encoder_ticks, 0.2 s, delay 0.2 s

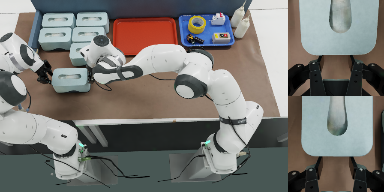R joints 49 41 14 -82 0 141 -31, 363 302 62, 0 36 -93, 100 1 0, 52. L joints -25 -16 43 -149 -3 129 112, 368 524 49, -8 -25 -97, -100 -1 8, 51. Camera -292 11 1175, 43 -1 -90, -2 -100 0
2600,2514,2211,1115,2050,3648,1695,52,1768,1872,2537,351,2009,3518,3327,51

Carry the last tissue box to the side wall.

2610,2550,2210,1130,2047,3681,1702,52,1762,1877,2534,326,2005,3543,3327,52
